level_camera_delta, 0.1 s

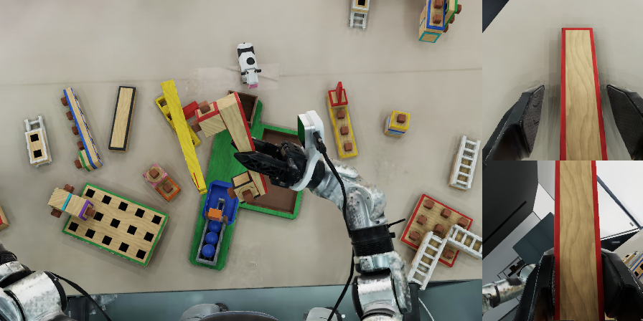R -2 723 245, -90 -41 16, -16 65 74, 31. L -471 906 245, -34 70 63, 86 -3 50, 55. Camera 928, 0 95 31, 100 0 0

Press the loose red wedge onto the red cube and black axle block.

R500500500500500500469 L503503501499501500501
